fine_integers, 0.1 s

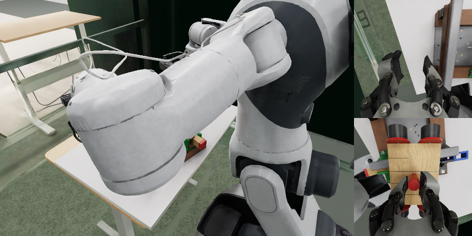R 326 -1 232, 20 45 -87, 91 -42 -1, 22. L 408 350 217, 48 -12 -87, -26 -97 0, 39. Camera -114 660 698, 44 -67 -60, -83 -55 0
32625,-55,23207,-23595,-14983,-6100,2167,40799,34951,21655,29516,-3860,7889,3919

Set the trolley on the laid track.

31761,2913,23482,-23185,-15372,-6118,0,40803,34960,21659,29513,-3867,7891,3957
